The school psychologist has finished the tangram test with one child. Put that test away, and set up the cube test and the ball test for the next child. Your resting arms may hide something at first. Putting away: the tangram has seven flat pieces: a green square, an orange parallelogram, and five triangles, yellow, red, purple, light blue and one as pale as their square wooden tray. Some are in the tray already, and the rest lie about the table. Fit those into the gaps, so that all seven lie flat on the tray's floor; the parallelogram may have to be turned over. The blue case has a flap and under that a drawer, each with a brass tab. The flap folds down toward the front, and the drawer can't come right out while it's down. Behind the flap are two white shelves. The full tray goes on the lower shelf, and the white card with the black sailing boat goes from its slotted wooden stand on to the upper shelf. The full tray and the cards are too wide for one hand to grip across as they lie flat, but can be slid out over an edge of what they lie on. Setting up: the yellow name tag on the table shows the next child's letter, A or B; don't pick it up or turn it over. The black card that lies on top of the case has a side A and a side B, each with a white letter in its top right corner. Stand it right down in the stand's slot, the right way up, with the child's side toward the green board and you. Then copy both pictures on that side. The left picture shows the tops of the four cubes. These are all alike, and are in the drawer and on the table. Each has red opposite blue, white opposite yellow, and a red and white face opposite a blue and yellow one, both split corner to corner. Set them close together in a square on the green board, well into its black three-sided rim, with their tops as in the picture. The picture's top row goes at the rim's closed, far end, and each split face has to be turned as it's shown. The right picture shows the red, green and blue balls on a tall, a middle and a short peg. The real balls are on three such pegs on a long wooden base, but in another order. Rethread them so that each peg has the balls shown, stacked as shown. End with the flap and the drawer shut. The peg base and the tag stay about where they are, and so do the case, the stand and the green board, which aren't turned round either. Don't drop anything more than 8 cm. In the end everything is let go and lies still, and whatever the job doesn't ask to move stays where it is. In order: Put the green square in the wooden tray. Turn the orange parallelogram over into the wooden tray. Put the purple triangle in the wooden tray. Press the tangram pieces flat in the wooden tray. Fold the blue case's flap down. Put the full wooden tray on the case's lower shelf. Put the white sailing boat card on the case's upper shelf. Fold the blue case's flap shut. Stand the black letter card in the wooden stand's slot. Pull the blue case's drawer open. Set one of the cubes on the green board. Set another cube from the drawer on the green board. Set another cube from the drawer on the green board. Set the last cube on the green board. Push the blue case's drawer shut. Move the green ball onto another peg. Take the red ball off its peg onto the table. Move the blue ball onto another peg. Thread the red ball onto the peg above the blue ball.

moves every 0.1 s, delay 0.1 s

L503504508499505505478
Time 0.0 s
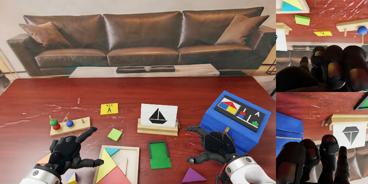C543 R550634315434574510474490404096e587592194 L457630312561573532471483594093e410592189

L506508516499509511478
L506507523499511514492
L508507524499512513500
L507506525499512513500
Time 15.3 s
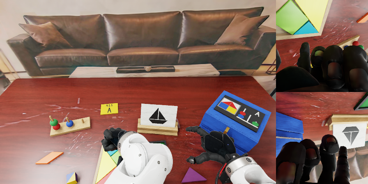C543 R550634315434574510474490404096e587592194 L479640318500600500427500569051e460599224

L459497499500500500500
L473498500e493503488
L472499500e495503487
L471501498500501499500
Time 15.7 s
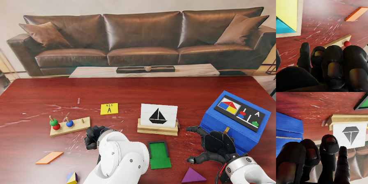C543 R550634315434574510474490404096e587592194 L466638318500600500428500569051e453601220

L461500498
L472500499
L473501499
L468502499
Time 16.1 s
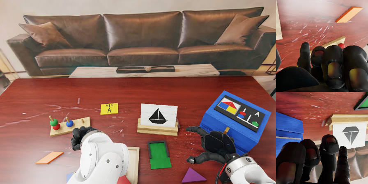C543 R550634315434574510474490404096e587592194 L456639318500600500429500570051e447603217

L459501499500500501500
L473501500
L473501500
L468503499500501500500
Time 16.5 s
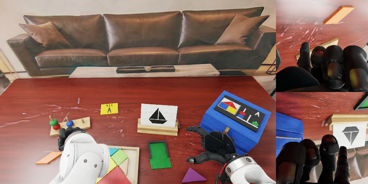C543 R550634315434574510474490404096e587592194 L444639317500600500429500570051e440603215

L458504499
L472503499
L473503499
L469505499500501500500
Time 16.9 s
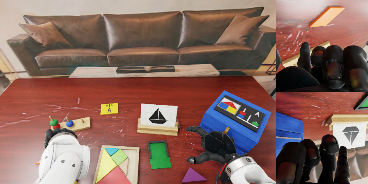C543 R550634315434574510474490404096e587592194 L433641317501600500430500571051e434603212

L462506499
L473504499
L478505499
L480506499
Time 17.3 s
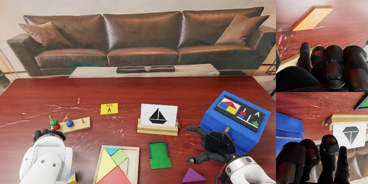C543 R550634315434574510474490404096e587592194 L422642317501600500430500572051e429602210

L480506498500500501500
L484505499
L486504499
L489503499
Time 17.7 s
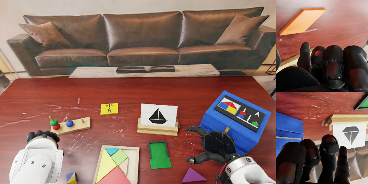C543 R550634315434574510474490404096e587592194 L416644317500600501431500572051e426601209

L490503499
L491504499
L491503499
L491503499
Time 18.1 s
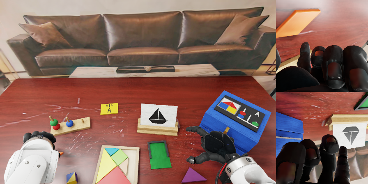C543 R550634315434574510474490404096e587592194 L412645317500600501431500572051e425601208

L493502500
L496501500
hold
hold
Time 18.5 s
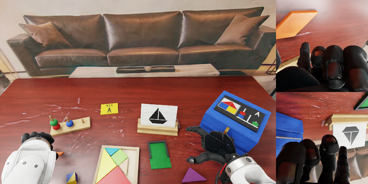C543 R550634315434574510474490404096e587592194 L411646317500600500430500572051e424601208

hold
L499503500
L499506500
L500506499
L500506499
L501508499
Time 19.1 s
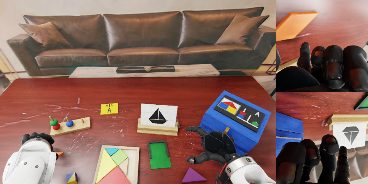C543 R550634315434574510474490404096e587592194 L410647317500600501431499572051e424601208

L501507499
L502507499
L502507499
L501506499
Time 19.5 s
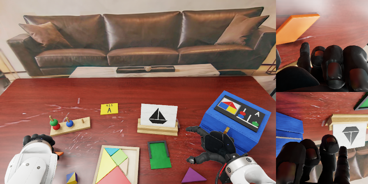C543 R550634315434574510474490404096e587592194 L410650317500600501430499572051e425601208

L501505499
L501504500
L501505500
L502505500
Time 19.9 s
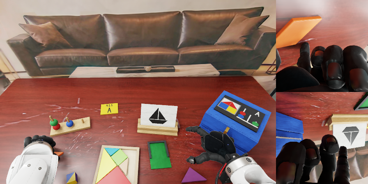C543 R550634315434574510474490404096e587592194 L410652316500600500430499572051e425601208

L500500500
hold
hold
hold
L502501500500500500460
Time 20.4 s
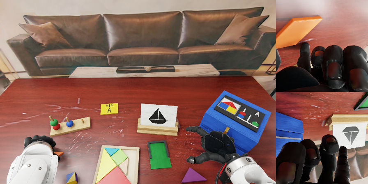C543 R550634315434574510474490404096e587592194 L410652316500600501430499572051e425601208

L503501500500499500460
L502501500500499500484
L502501500500500500487
L501500500500500500487
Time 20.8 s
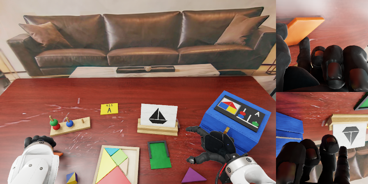C543 R550634315434574510474490404096e587592194 L410652316500600501430499571028e425601208

L501500500500500500487
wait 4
R500500500500500500460 L501489500
R500500500500500500460 L502477500
R500500500500500500486 L510476502505501494490
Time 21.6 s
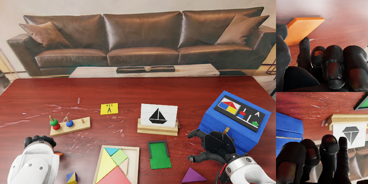C543 R550634315434574510474490404062e587592194 L411650316500600499430500571028e426601208

L517482502509501488490
L521488498510501486490
L522490498511501485490
L522491497510501485490
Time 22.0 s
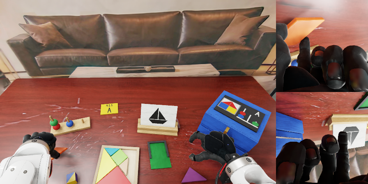C543 R550634315434574510474490404054e587592194 L419642317517598512432503573028e427601203

L522492496510500485490
L523491497510500485490
L523492497510501485490
R485498501499496505500 L521492497510501486490
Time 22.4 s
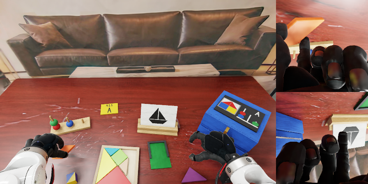C543 R550634315434574510474490404054e587592194 L430639317539588526434507575028e432601195

R470497503499492510500 L519493496509500487490
R475497504499493508500 L513495497506500491490
R476498504499493508500 L513495498506500491490
R469497504499491511500 L517493499508501488490
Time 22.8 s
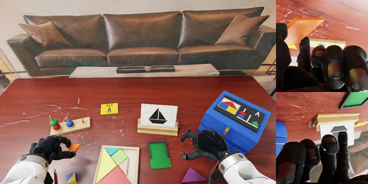C543 R541632315425567503484486402054e585594197 L437636316553577535436509577028e437601190

R474498503499493508500 L514496498506501491490
R475498504499493508500 L513496498506500491490
R469496504498491511500 L517494498508500488490
R475498503499493508500 L513497497505500491490
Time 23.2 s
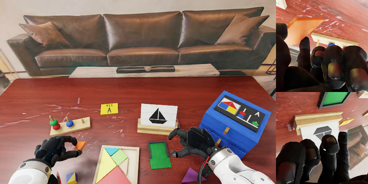C543 R529631316417555493497483401054e582596203 L445632316565563542439510579028e441600187

R475498504499493508500 L513498497505500491490
R468497504498491511500 L517494499508501488490
R474497504499493508500 L513498498505501491490e504498495
R475497504499493508500 L513498498505500491490
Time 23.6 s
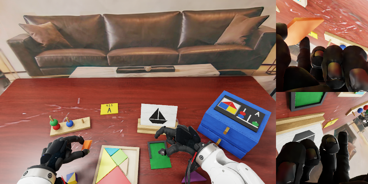C543 R518630317412544482511482402054e578598210 L451630316574548546442512581028e446599184

R469497504499491510500 L518494499508501489490
R474498504499493508500 L515497498506501491490
R474498504499494508500 L515498498506500491490
R469497504498492510500 L519494499508500488490
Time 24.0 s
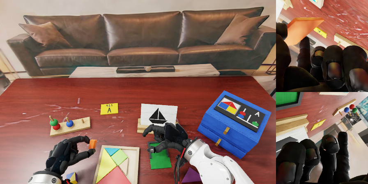C543 R507629319410532472523483404054e573599217 L458628316580533550444512582028e448598183

R473497503499493508500 L516497498505501490490
R476497504499493507500 L514498499505501491490
R474498504499493509500 L514496499506500490490
R474497504499493508500 L515496500506500491490
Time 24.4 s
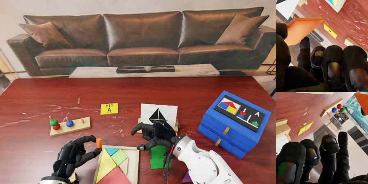C543 R496627319410520462535485408054e567599225 L464625315585516551447512584028e451598183

R485499503499496504500 L509497500504500495490
R489499502499497503500 L507498500503501496490
R487499501499496505500 L507497501503501495490e496501502
R486499501499496504500 L507497501503500495490e495501502
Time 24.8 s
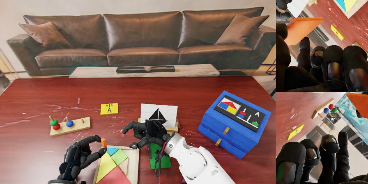C543 R489627320411512455543487411054e562598231 L469624315586504551449512585028e453598184

R489499502500497503500 L506498500503500497490
R492499502500498503500 L504499500502500498490
R492499502499498503500 L503498500502500498490
R493499501 L503497501502500497490
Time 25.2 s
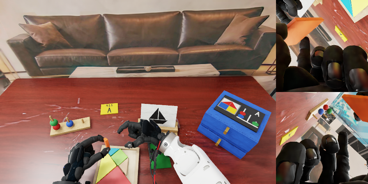C543 R486626321412508453546489412054e559597235 L471624315586499551449511586028e452598184

R492499501500498502500 L504498501502500497490
R493499501500498502500 L504498501502500498490
R495499501 L502499500
R498499501e504497505 Le494501501
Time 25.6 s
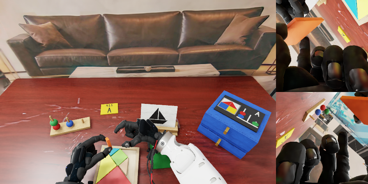C543 R483626321413506451549489413054e557596238 L473623315586495551450511586028e453598185

Re504498504 Le494501500
hold
hold
hold
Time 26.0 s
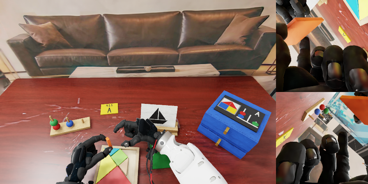C543 R483626321413506450549490413054e558595238 L473623315586495551450511586028e452599185

hold
hold
R494501496502499501500
R490501493503499502500
R488500492503498503500
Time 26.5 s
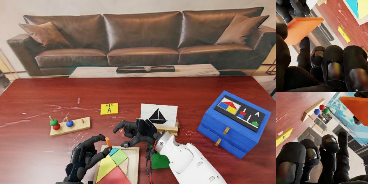C543 R481626320414506450550492413054e557595239 L473623315586495551450511586028e452599185

R492500494502499502500
R493501496
R494501496
R493500495
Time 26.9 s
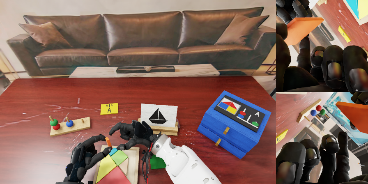C543 R478626318414506449550494414054e555596239 L473623315586495551450511586028e452599185

R493500496e504500500
R493500496e504500501
R494501495
R497499498
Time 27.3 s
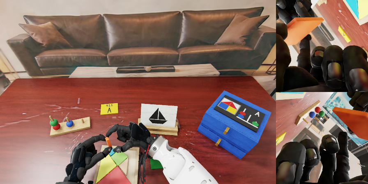C543 R476626317414505449550494414054e556596238 L473623315586495551450511586028e452599185

hold
hold
hold
R500500499500500500460
R500500499500500500460
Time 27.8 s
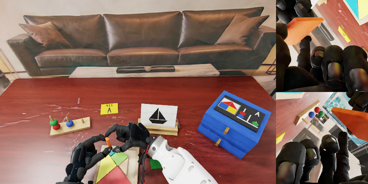C543 R475626317414505449550495414032e556596238 L472623315586495551450511586028e452599185

R500500499500500500482
R500501499500500500484
R499501499500500500484
R499501499500499500484
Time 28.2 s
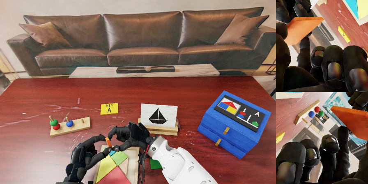C543 R475626317414505450550495414031e556596238 L473623315586495551450511586027e452599185

hold
hold
hold
hold
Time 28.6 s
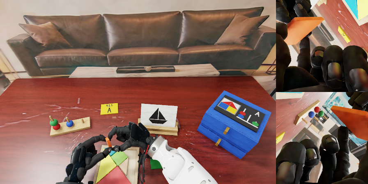C543 R475626317414505449550495414031e556596238 L473623315586495551450511586027e452599185

R500500499500500500514
R500500499500500500513
R500500499500500500508
R501498502
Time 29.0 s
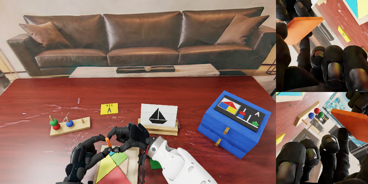C543 R475627316414506449551494414037e556596238 L472623315586495551450511586027e452599185

R501498502
R501499502
R500500501
R499501499
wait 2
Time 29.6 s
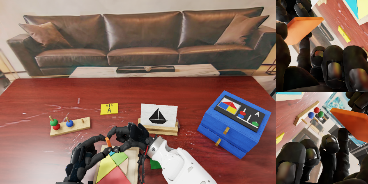C543 R475627316414505449551495414037e556596238 L473623315586495551450511586027e452599185

hold
hold
R500500500500500500473
R500500500500500500473
R500501499500500500483
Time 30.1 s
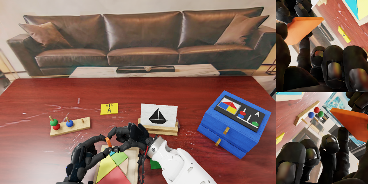C543 R475627316414505449550495414032e556596238 L473623315586495551450511586027e452599185

R500501499500500500483
R500501500500500500483
R500500500
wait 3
L500499501500500500527
L500499501500500500527
L500499500500500500517
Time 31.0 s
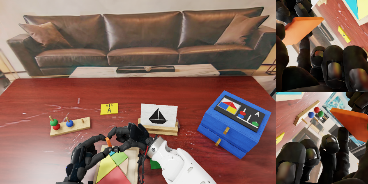C543 R475627316414505449550495414032e555596238 L473623315586495551450511586039e452599185

hold
hold
L500502499
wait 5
R505500503
R510500506
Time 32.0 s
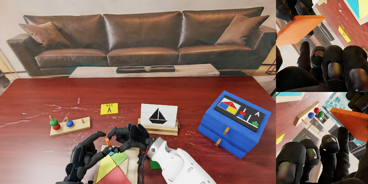C543 R475627316414505449551495414032e556596238 L473622315586495551450511586048e451599185

R511503504505497496490 L487501493
R508506499510493493490 L474502485
R505504499509494494490 L474502485
R505506499509494494490 L473501489499502507500
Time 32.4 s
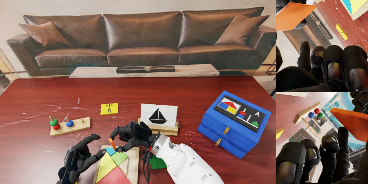C543 R478627316417514445555500417032e557594242 L467623312586494551450511586048e448598182

R506508496513492492490 L469498491497505512500
R508508497514491491490e511487519 L463496492496505516500
R508506497514491491490e512486519 L463496492497505518500
R508509495515490489490 L464496492497505518500
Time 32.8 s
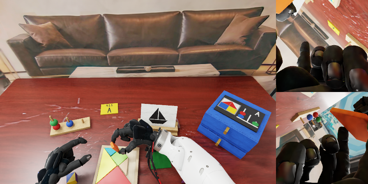C543 R481629315426533441564509424032e559590247 L455623308588511545454507588048e439596178

R507508495515490490490 L464497492496505517500
R507507497514490491490 L478497495498503510500
R507507497514491491490 L492497499500501504500
R507507497514491491490
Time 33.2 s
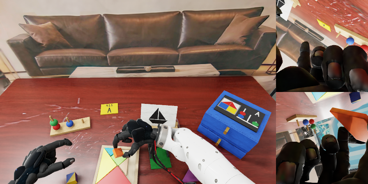C543 R484633313441555441576515437032e563586253 L444622306587529540457503590048e430594176

R507507496515491491490e513485514
R507506497515490491490e514484514
R509509494515489490490
R507507495515490491490
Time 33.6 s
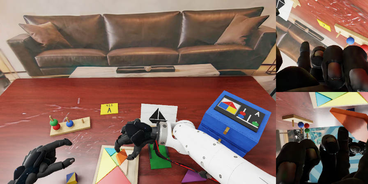C543 R487635311456573448586517451032e567581257 L444622306587529540458503591048e430594176

R507506496515490491490
R506506496515491491490
R506506496515491492490
R507506495515490491490e513485508
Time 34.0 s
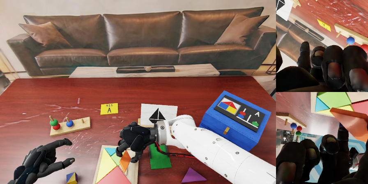C543 R490639309475589463594514469032e572577259 L444622306587529540458503591048e430594176

R506505496515490491490e513484508
R508507495515490490490
R507507495515490491490
R507506495515490492490
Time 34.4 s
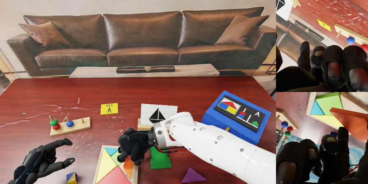C543 R492641308489597478598508483032e576573261 L444622306587529540458503591048e430594176

R506506496514491492490
R504504497509495495490
R501504499504497497490
R502506500503498498490
